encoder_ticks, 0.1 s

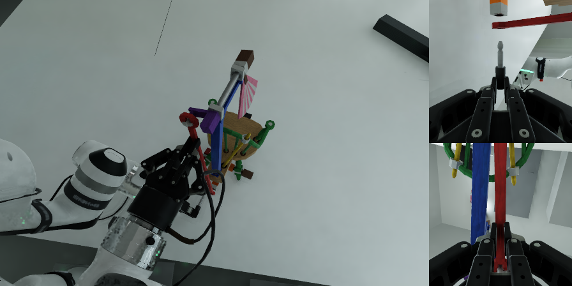R joints 66 7 17 -117 -85 81 -61, 333 74 354, 96 -29 -5, 28 95 -12, 11. L joints -22 -2 -6 -159 -85 119 64, 254 82 54, -24 -85 -47, -14 -45 88, 14. Camera 140 8 756, 45 5 -89, 14 -99 1
2803,2131,2244,722,1082,2971,1351,11,1799,2020,1977,243,1077,3406,2780,14

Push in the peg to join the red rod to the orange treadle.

2803,2131,2244,722,1082,2971,1351,0,1787,2035,1966,239,1044,3411,2799,0
